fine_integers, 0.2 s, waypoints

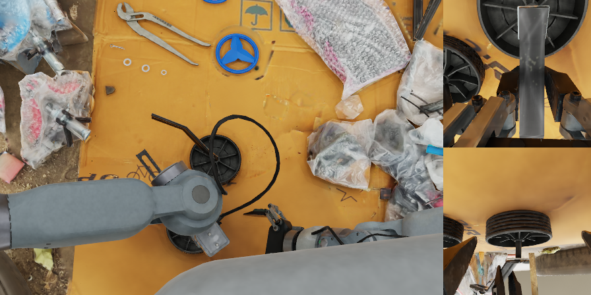R 198 -9 52, 22 72 -66, -95 30 1, 101. L 275 100 80, 15 10 -98, -51 86 1, 22. Camera 98 38 1170, 25 -3 -97, -12 -99 0
19826,-875,5185,-14051,19293,6432,10122,27477,10044,7986,-7807,28590,863,2183

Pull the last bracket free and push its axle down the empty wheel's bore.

19815,-895,5169,-14052,19291,6435,10140,26374,9465,7180,-7594,28263,914,0
